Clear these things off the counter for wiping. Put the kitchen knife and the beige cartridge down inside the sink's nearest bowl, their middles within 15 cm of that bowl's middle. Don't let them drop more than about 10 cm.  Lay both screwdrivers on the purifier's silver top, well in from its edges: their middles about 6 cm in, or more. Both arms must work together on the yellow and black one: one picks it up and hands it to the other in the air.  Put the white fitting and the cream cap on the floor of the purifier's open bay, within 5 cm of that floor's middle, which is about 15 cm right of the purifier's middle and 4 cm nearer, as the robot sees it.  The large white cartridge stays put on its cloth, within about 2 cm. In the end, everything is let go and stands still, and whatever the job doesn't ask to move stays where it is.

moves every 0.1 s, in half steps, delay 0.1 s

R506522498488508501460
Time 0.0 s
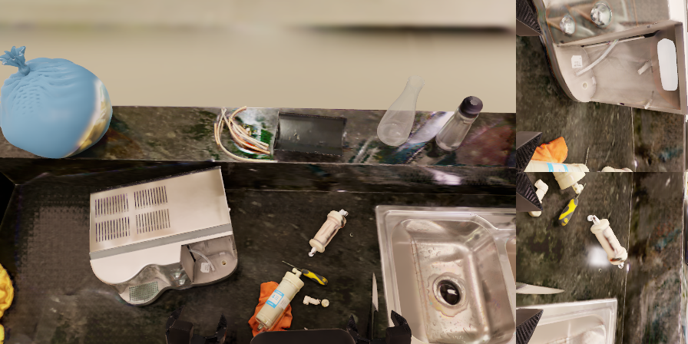C560 R568794309492557582599499510103e578724177 L457794311517557580598499480104e435724181

R514544497478516501460
R512544503476520504462e506542534
R512544505474522504477e513546541
R512544505474518502492
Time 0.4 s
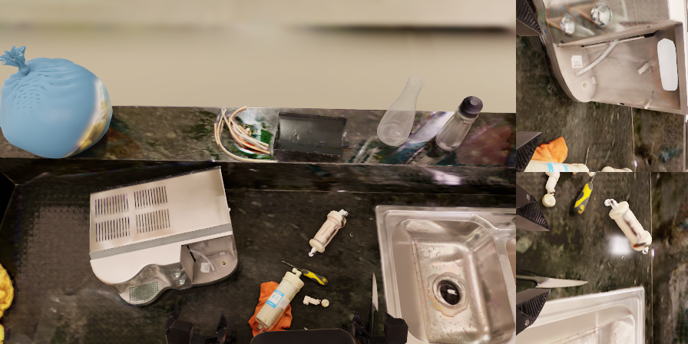C560 R571804307501570572600501498066e577729181 L457794311517557580598499480104e435724181

R513542509476518502500
R515542509478520501500
R513536509480518501500e497544552
R511528507484514503500e513532543
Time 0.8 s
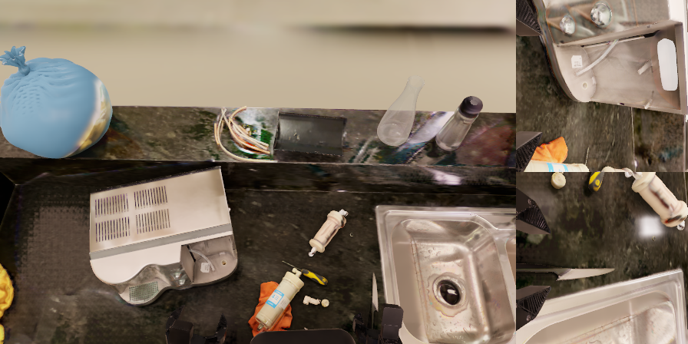C560 R573814307508582557599501484062e573739190 L457794311517557580598499480104e435724181

R516522507492506499500
R510520503496504500500
R506520500
R506516500496502500500e533500510
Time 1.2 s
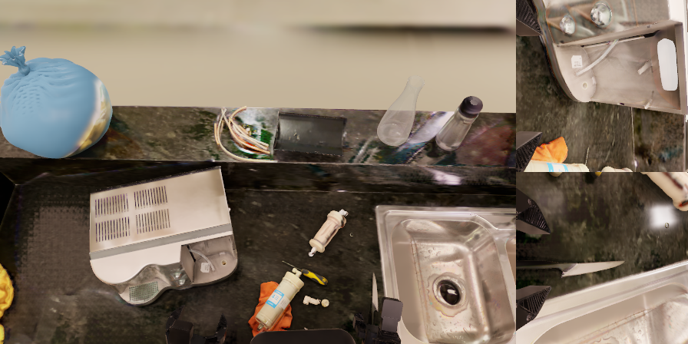C560 R575818307510585552598501479062e575743196 L457794311517557580598499480104e435724181

R506514500e543500511
R510514501498502498500
R504516498496502500500
R500512500e527500510
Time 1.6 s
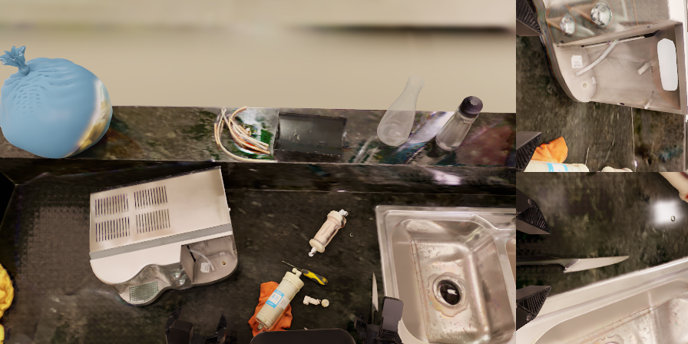C560 R576821307511586549598500478062e580743197 L457794311517557580598499480104e435724181

R500504502e528496506
R504502500
hold
hold
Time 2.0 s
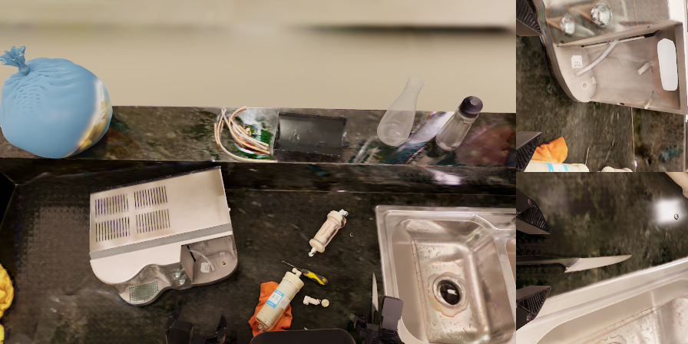C560 R577822307511587549597500477062e583743198 L457794311517557580598499480104e435724181

R498506498500500500460 L520502501498510502460
R498512496500502500460 L540506501496522504460
R500510494500502500460 L554504504498528506465e432512535
R498506496500500500465e528492502 L555502506498530506481e430514539
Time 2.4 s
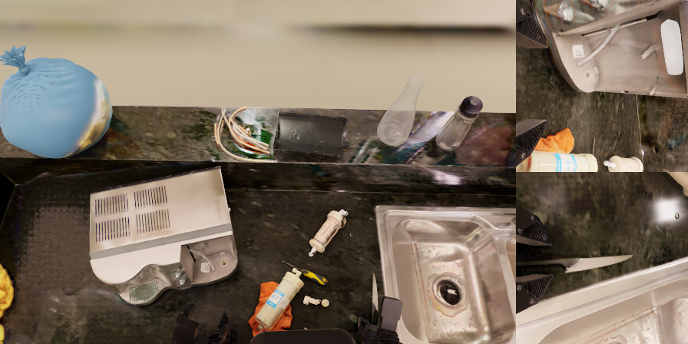C560 R576823307512586549597500477030e583743198 L462796311523559577596500472076e431725183

R500502498500500500477e536492506 L556504502498532506495
R502502496498498498488 L555502506498530506500
R504476498498498498488 L556504504498530506500
R506450502498500500488 L557500508498530506500
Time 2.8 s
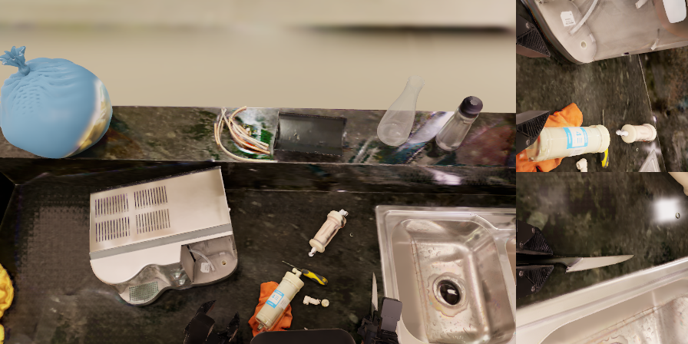C560 R576823306511587548597500477013e587742199 L472798311535563570588503453065e420728191

R527440518502500500490 L555502506498528506500
R544446527504498500490e545494519 L555498508500528506500
R559462536504496498490e558492528 L557500506498530506500
R569478538502494496490 L555500506498530506500
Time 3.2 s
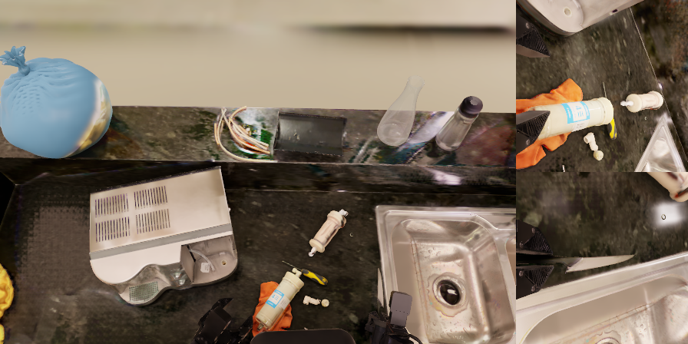C560 R580813309510587548598501479013e591742201 L483799311545566560577505436065e414733201

R567492538 L555500510500530506500
R569498540502498498490 L553502511499530508500
R565506538502496498490 L553504511499530508500
R567512538500496498490 L553500515500528506500
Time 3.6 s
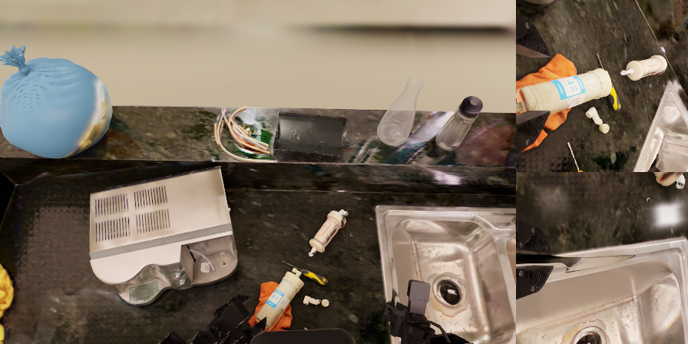C560 R592813316508587549598501482013e599741207 L494801311553570547561506421065e411739214

R566518536500496498490 L553502513500528506500
R565520538 L553502513498530506500
R560526534502496498490 L551504513498530506500
R556530534 L549504517501528508500
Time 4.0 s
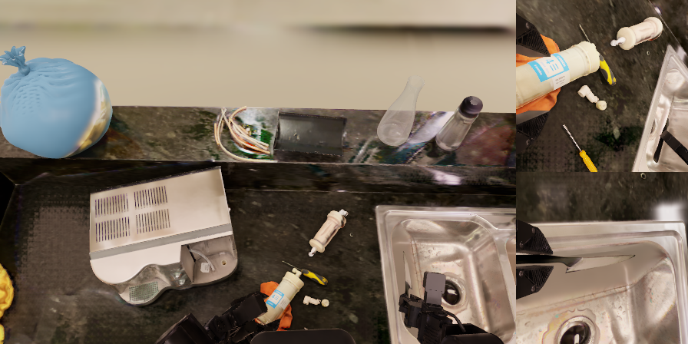C560 R604817322507587549599501485013e607739213 L504802311559573534544506410065e410744230

R556536528500496498490 L549506517501528508500
R552538531500496498490 L553504519500528506500
R550544529500496498490 L551504521500528506500
R546546527500496500490 L551504519498528506500
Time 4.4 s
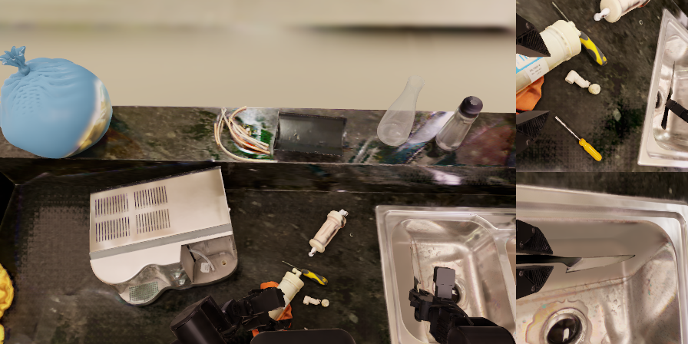C560 R614825328505587550599500488013e612738220 L514804312561577520525506403065e413747246

R542550523500496500490 L552506523498528506500
R540552523500496498490 L552506525500528506500
R533558520500496498490 L550508527500528506500
R529560518500496498490 L548512527498530506500
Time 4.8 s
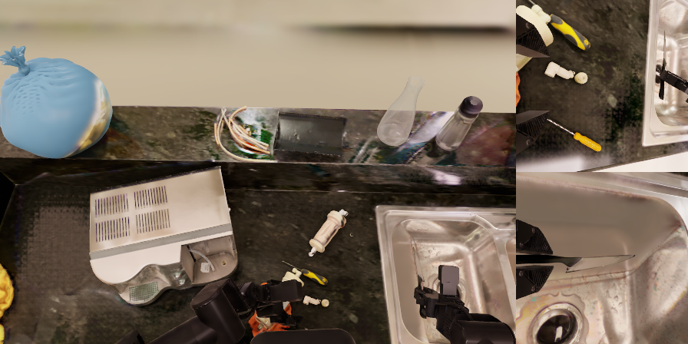C560 R622836331503587550600501492013e613739227 L524807314560580506505504400065e419747261

R523562515 L544518529498528506500
R519562513502496500490 L542520529500528506500
R513558511 L534526522500526506500
R512550507500498498490 L525526516500522506500
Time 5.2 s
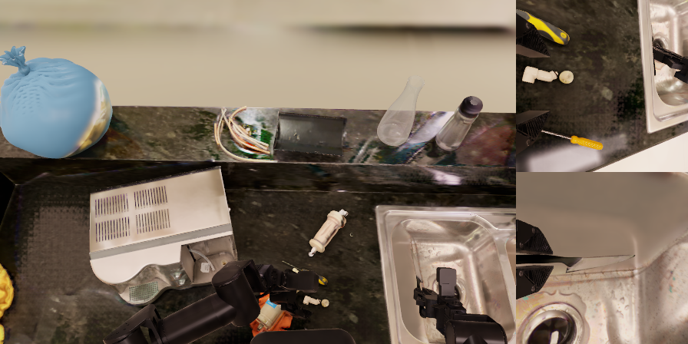C560 R625849333502587550600501496013e611742234 L532811318557582492484502401065e427746274

R509540507 L517524513498516506500
R509520507 L511512509500510504500
R508514505 L506512506
R509514507 L504514502500504500500
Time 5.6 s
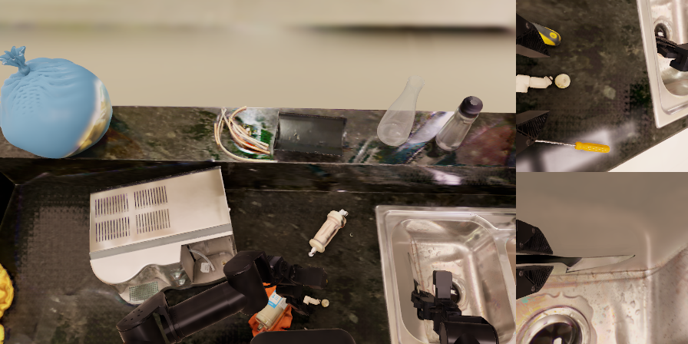C560 R625857334501587549600500497013e607744240 L535815320553584487475501403065e433744280

R508518503 L502516500
R508514505 L502514500
R508510505 L504512500500502500500
R508510505 L504512500
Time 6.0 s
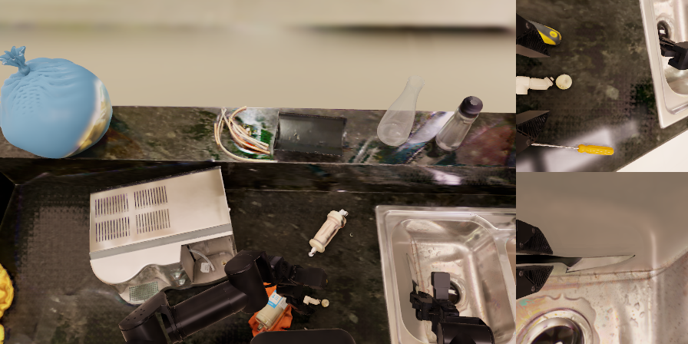C560 R625861334501587549600500497013e606745243 L535818320553584486473501404065e434745281

R508510503 L502512500500502502500
R508508503 L502510500
R510502505 L504504500
R510498505
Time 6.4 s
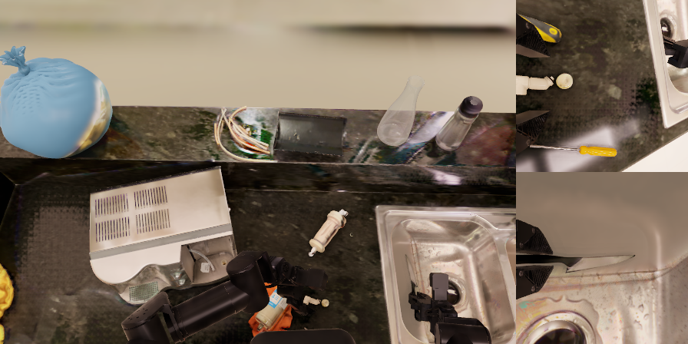C560 R625863334501587549600500497013e604746245 L535820320552584485473500404065e435745281

R510496505
R508496505
R508494505
R508496503
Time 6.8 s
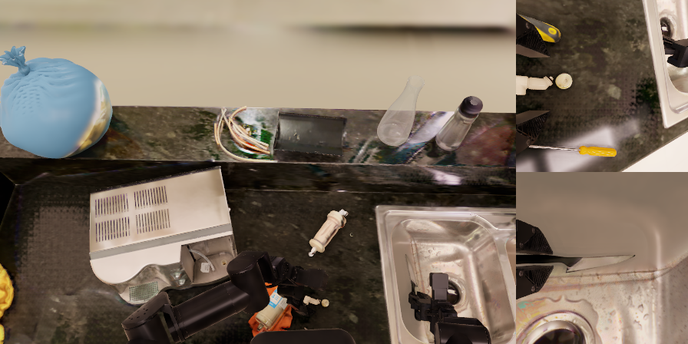C560 R626863334501587550600500497013e604746245 L536820320552584485472500404065e435745281

R506498502
hold
hold
hold
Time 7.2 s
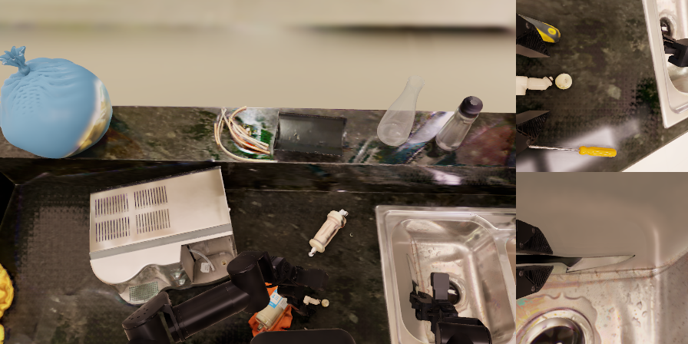C560 R626863334502587550600500496013e604746245 L536820320552584485472500404065e435745281

hold
R500498500500500500540 L500512500500502500460
R500496500500500500540 L500524500500504498460
R500470498504502502540 L500520500498502500460
R500446496506506502540 L498508500498500500463
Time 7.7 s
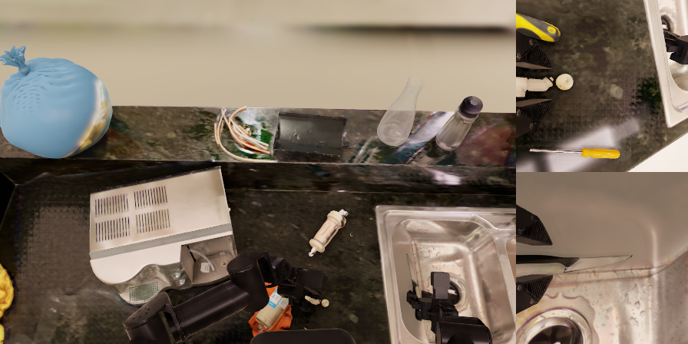C560 R626862335502586551600500496042e605745244 L536823320552584485471501404032e436745281

R504432494508508501540 L502498498500500500474
R500432494508508503540 L500500498500500500485
R501432492508508501531 L498476498498500500485
R501430492508508501519 L496452498498498500485
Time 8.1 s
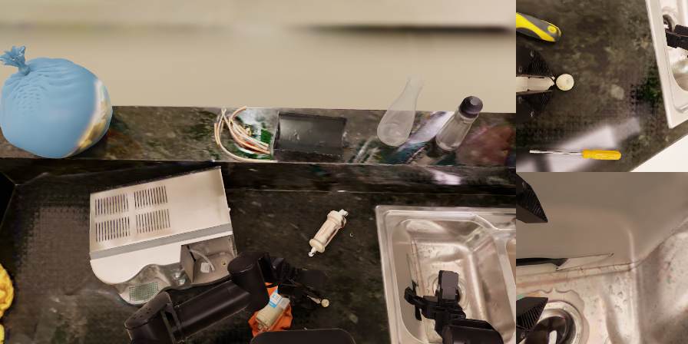C560 R626848335504583555599502490090e609742233 L536823320552584484471500404016e436745281

R497430492508508501509 L492438507502484494490
R500430494508508501500 L489442511501472488490
R494432498508508501500 L476454504499468488490
R494432500506508502500 L470460502499466488490
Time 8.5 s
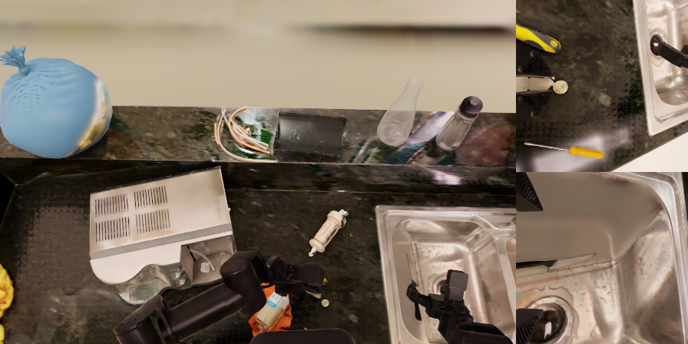C560 R626834335506580560599504484103e611739224 L534812322557581492483502401016e431745277

R486432503506508504500 L462466502499466488490
R482430507506508502500 L458472503499466488490
R475434510506508502500 L452478505501466488490
R471436514506508502500e477512485 L450480505501466490490
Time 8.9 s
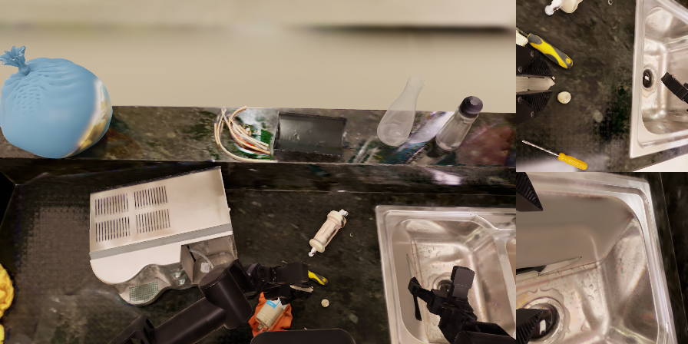C560 R623821336509577563597506478103e611738218 L528804325564576508508504400016e424748266

R463444518504510504500e472520494 L446488506499464492490
R458446525504510504500 L448490505499464490490
R452450531506508504500 L446496506501466492490
R448458533504508504500 L442498506502466494490
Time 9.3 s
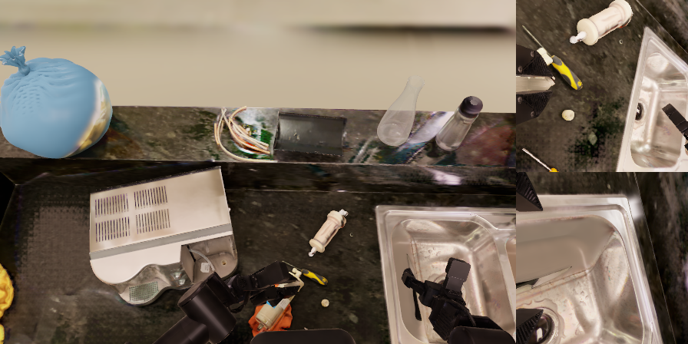C560 R616810339512576564596508472103e606741218 L518800328565571526532505405016e420750251

R442470534502508504500 L444498506500464494490
R436474538502508504500 L444500506500464494490
R432480539502506504500 L448500505500464494490
R431482541502506506500 L446502506500464494490
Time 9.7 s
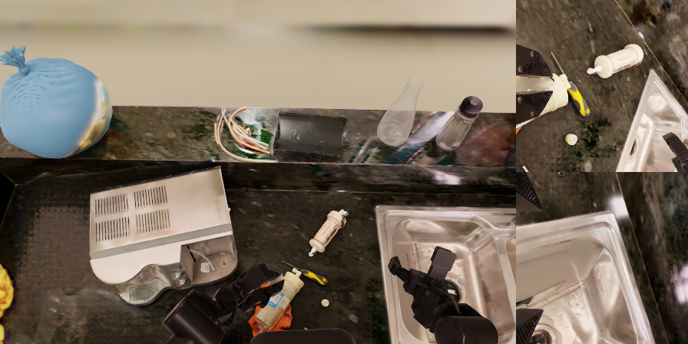C560 R605805345515576563593510466103e599747223 L507799331559568543555505417016e420750237

R433488541500508506500 L448502505500464496490
R433490541500508506500 L446502508500464498490
R430494539498506506500 L447502510498464498490
R432498537498506506500 L445502512498464498490
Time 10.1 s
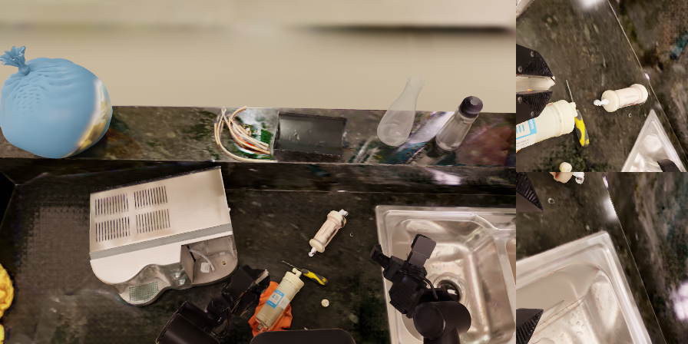C560 R593803353517576562591513460103e591752231 L496799334548567557574505433016e425751226

R432500539498506506500e473510546 L447502512496464498490
R434504538496508506500e481506547 L447502512496462500490
R434506538496506506500 L447502516496462500490
R432506539497506508500 L449504515496464498490e539506489
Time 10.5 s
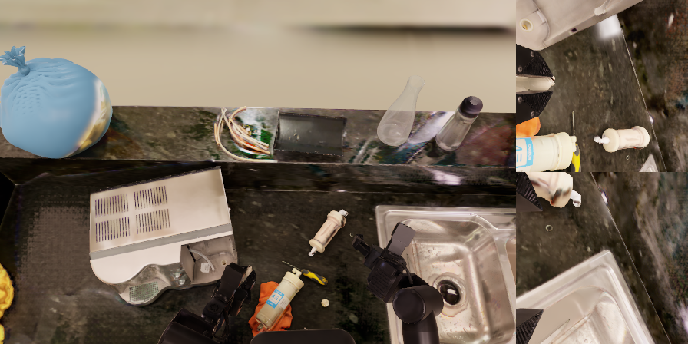C560 R581804359517579559588515455103e584754240 L485800337531568566589504454016e434752219

R434508536496506506500 L447506518494464498490e536506500
R436510538496506506500e483498549 L447508518494464498490
R434512536495506508500e493494551 L451508523494464498490
R440514536494506506500 L453514523492464499490e545512521
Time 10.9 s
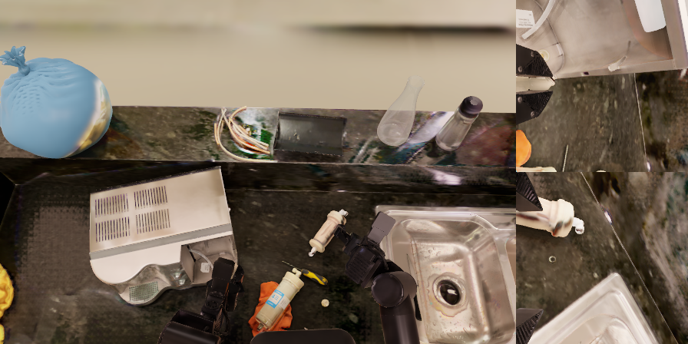C560 R568806366516581556584518450103e577755249 L475801340514571569598502478016e444754218

R440512534496506506500 L460516527494468496490e536510528
R448510527496504506500 L466516526496474498490
R459508523496504504500e502490536 L475514522496478498490
R479504515e524490526 L487508513498486498490
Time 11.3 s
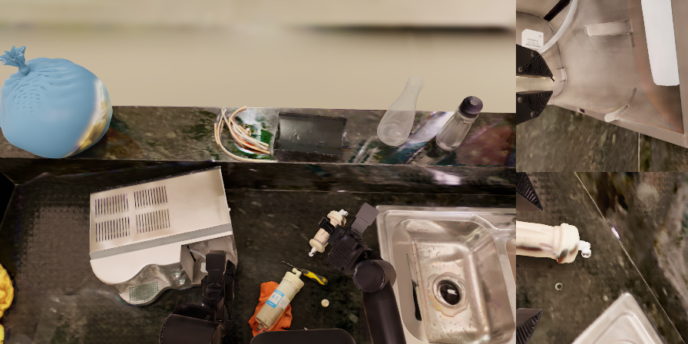C560 R557808372514584553581520445103e572754257 L467805345500574568600501499016e451755222

R485504511 L493510512e479504515
R483506509500500500500 L493514511e465504514
R479504511 L487516511
R483504509e520490523 L493512511
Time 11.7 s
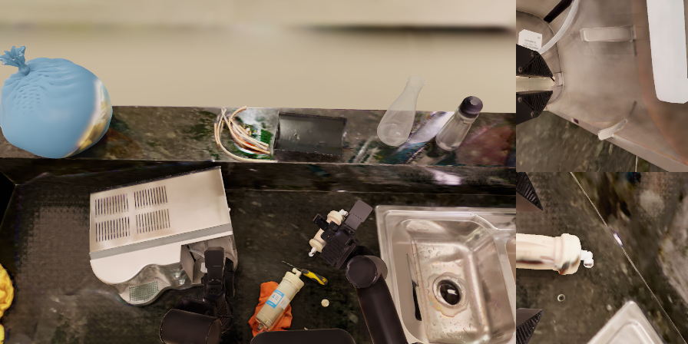C560 R554809374515584552581520445103e574753261 L466808347498574567600500503016e450756225

R485502509498500502500e528488524 L497510508
R493504509 L497510508e463500514
R487502511 L497510508e455500517
R486504507 L489510509
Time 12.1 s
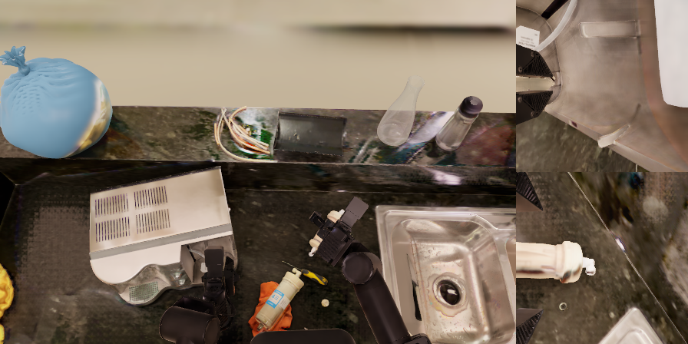C560 R551810376514585551580521444103e577751265 L466810348498574567600499504016e447756227

R490500505e513494511 L494504506
R496500502e517494509
hold
hold
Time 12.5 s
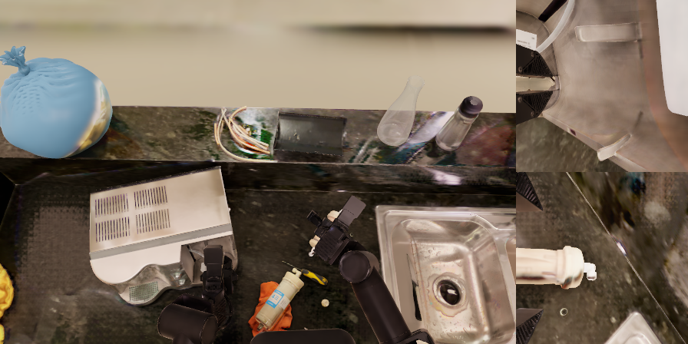C560 R550810377514585551580521444103e578750266 L465811349498574567600500503016e444756228

hold
hold
R496530496500502500460 L500500500500498500540
R493558492500504500460 L500498498500498500540
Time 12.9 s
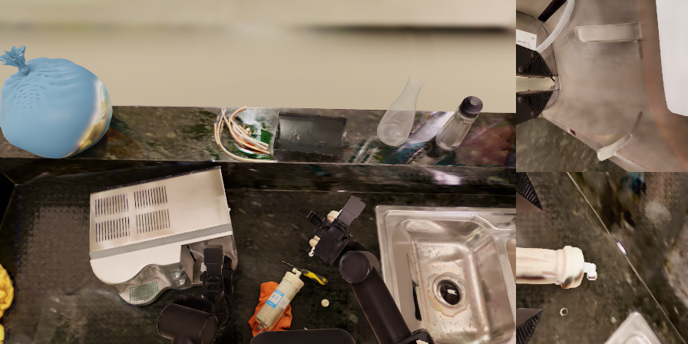C560 R550811377514584552580521444102e577750266 L465811349498574567600500503018e443756228

R491562487498504500460 L502498498500500500540e476498506
R493534490498502500460 L501486488502506500527e454492497
R496510498500500500460e519492511 L495476480504512502514
R498500500500500500460e525490514 L498470474506512502507
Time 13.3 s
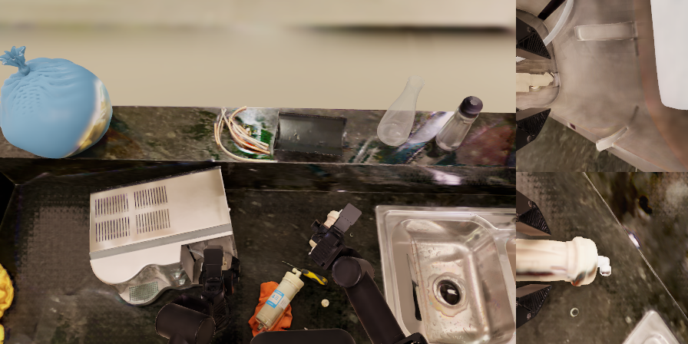C560 R548820376515585551579521442055e575751266 L466808348500573568600499501061e439755228

R504500500500498498460 L502472470504512502500
R502500500500500498460 L508472467504514502500e448480475
R502500500500500500460 L512474467506514502500e446478477
R506474498e526492504 L516480469506514502500
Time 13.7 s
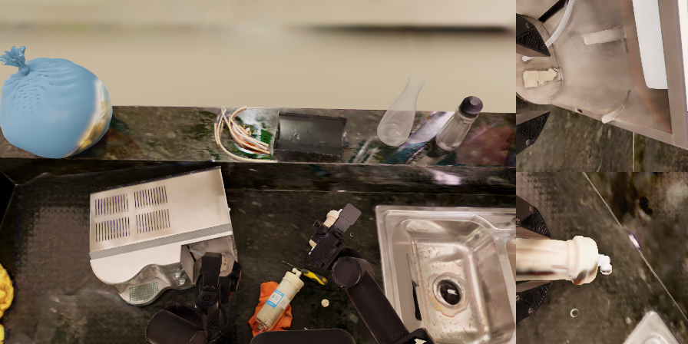C560 R549820376515585551579521442051e579750267 L467802344507570571600499492065e431752223

R512448495e538490503 L526484466504516500500
R534440496502498496490 L530488470504516502500
R545450487 L534490474504514502500
R563470478 L538494475504514500500
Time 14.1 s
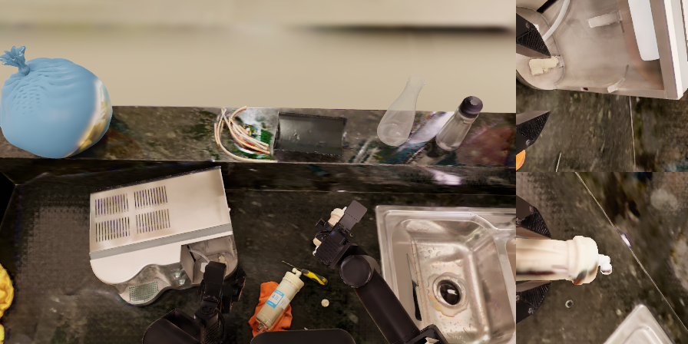C560 R553812374515585550579520443051e585748266 L473798339514567573598500481065e424749220

R565480476500500496490 L539496477504514500500
R566488474 L539502477502514500500
R566490474498500498490 L543502479502514500500
R568494471498498498490 L541502483502514500500
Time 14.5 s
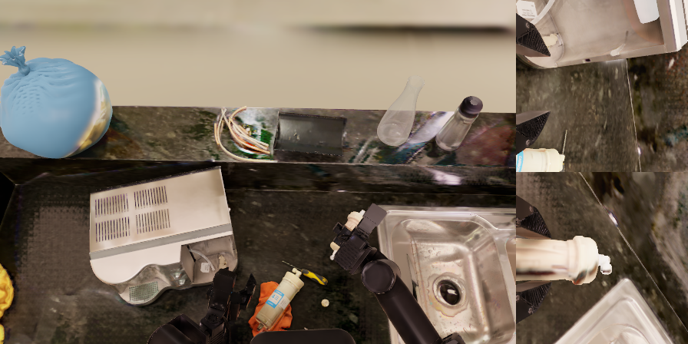C560 R565808369516585549580518443051e595747261 L481797335521565573596500472065e421747219

R568496473500498496490 L543502485504516498500
R568500473 L539504489504514500500
R566502472498500496490 L539510487502514500500
R566504472 L544508491500514500500
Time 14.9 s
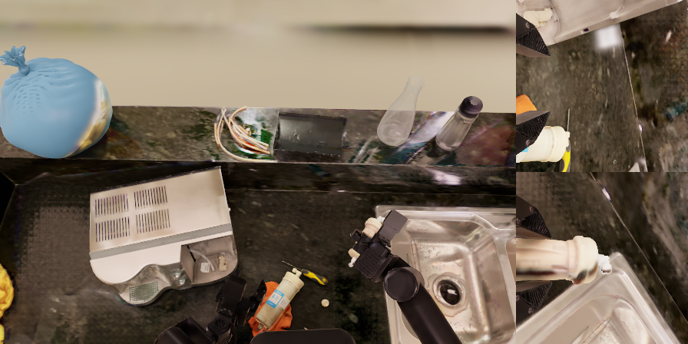C560 R578808363517585549581516443051e604744255 L489798332530563572592500462065e419747220

R566504474498498498490 L540508491500514500500
R568508471498498496490 L542506493502514500500
R568508471e528484468 L540508493502514502500
R564510472498500496490e524484468 L542508493500514502500
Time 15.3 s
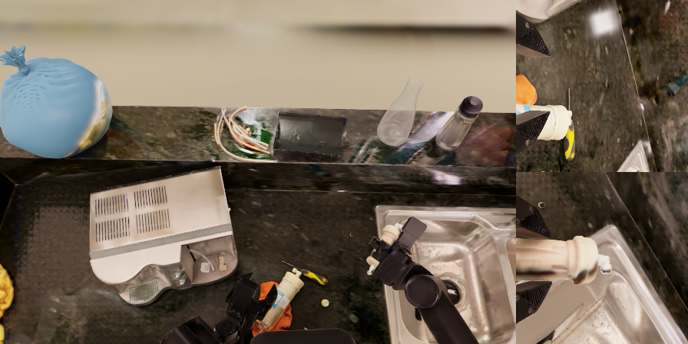C560 R591810358519586548582513444051e612740249 L498799330537563568588500453065e418747224

R566512472 L542508495500514500500
R568514473498500496490 L542508495500514500500
R568518471 L540508495500514502500
R566520472 L540508495498514502500
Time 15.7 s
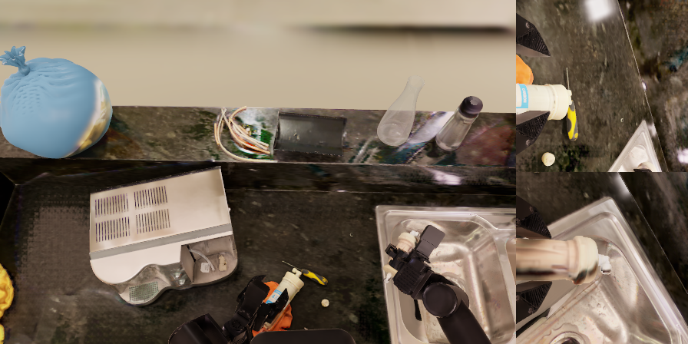C560 R604813353520586547582511445051e617736244 L506801328543563564583500444065e419749228

R566520472498500496490 L542508495498514502500
R568522471 L544506495498514502500
R568522471498500496490 L544506495498514502500
R568524471498500496490 L544506497498514502500
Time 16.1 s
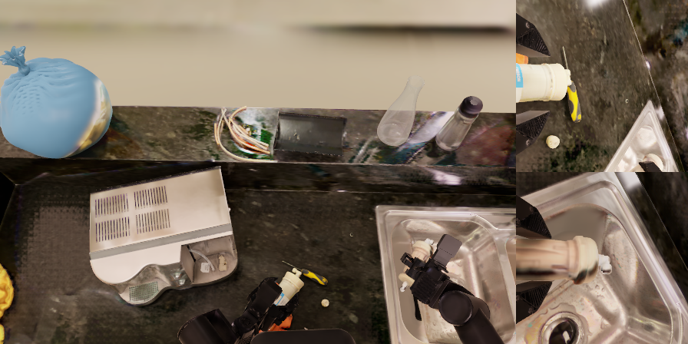C560 R616817347521586546583510445051e622732240 L514804326549566558577500436065e421751234

R566526474498500496490 L544506497498514502500
R566528474498500496490 L544506497498514502500
R565528476498500496490 L544508497498514504500
R563532476498500494490e500500494 L544508497498514504500
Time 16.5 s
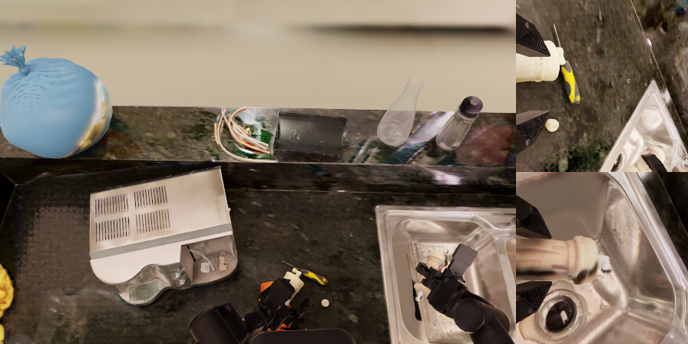C560 R628823342522587545584507446051e624728237 L523806324553568551570500428065e424753240

R561536478e496504496 L544508497498514502500
R553544478498500498490 L542510497498514504500
R553546478 L542512497496514506500e534508530
R547548483498500496490 L544510497496514504500e536508532
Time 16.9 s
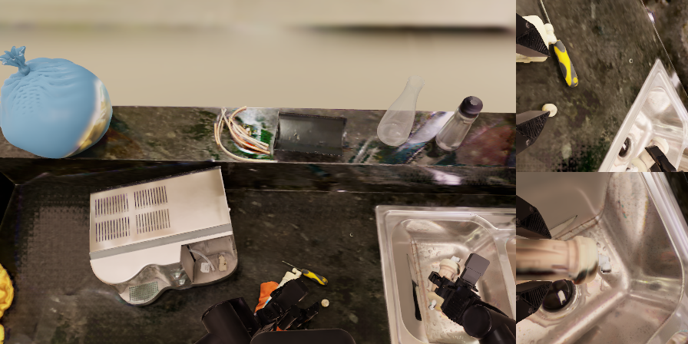C560 R639831337523587544585505447051e624729237 L530809322555571544562500421065e429754247

R543552485 L544510497496512504500
R531558490500500498490 L540516497498514506500
R530560492498500496490 L542516497498514504500
R518558497 L534518500498512504500
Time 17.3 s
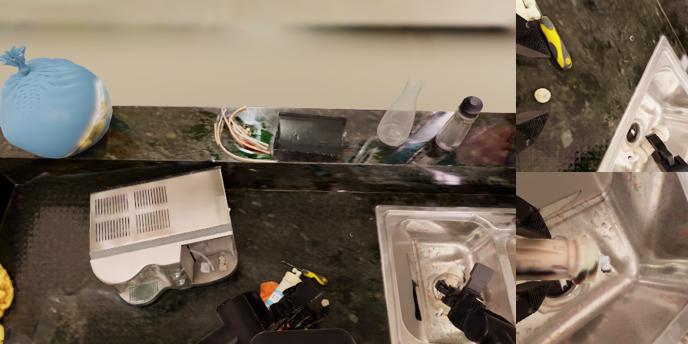C560 R647843333525587543585502447051e621732240 L538812321557574536554500416065e434755254

R512548503 L528518500498510504500
R508538505 L522516501498510504500
R506520504 L514508501500506502500
R505514508 L506506504
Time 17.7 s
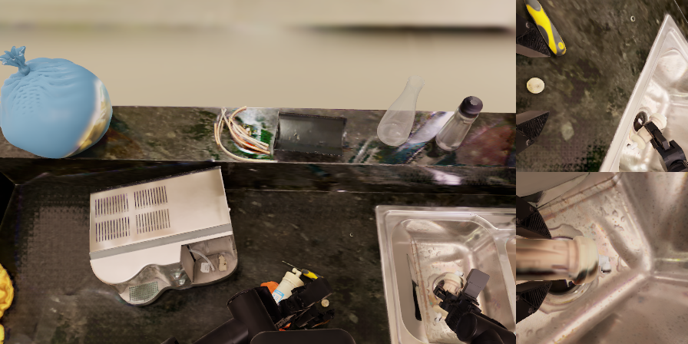C560 R649852332525587542585501447051e616737245 L543816320557576530548499412065e438755259

R505516508502500498490 L504510502
R502518506 L504512500
R502514506 L504510500
R502510506 L506508500e501498512
